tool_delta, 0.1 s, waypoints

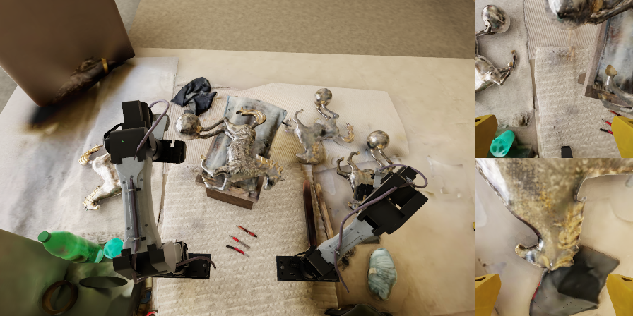R 563 996 381, 11 97 21, 96 -6 -27, 87. L -208 669 400, 2 89 46, 100 0 -6, 94. Camera 1095, 2 87 49, 100 -2 0

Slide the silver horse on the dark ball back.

R502506509503499493501 L500500500500500500501
